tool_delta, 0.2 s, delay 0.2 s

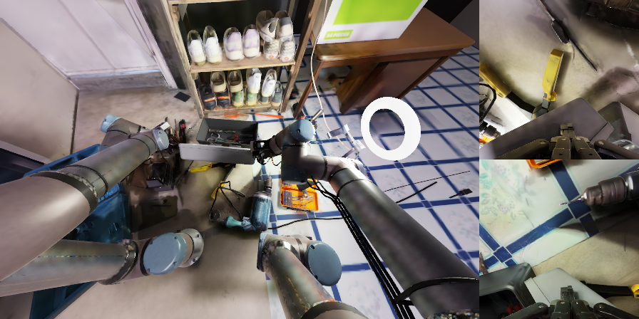R 79 600 340, -35 91 24, -47 5 -88, 0. L -315 609 389, 66 75 8, -39 25 89, 0. Camera 770, -2 88 47, 100 3 0

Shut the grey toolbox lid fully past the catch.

R481479482500499500501 L471512486500500500500
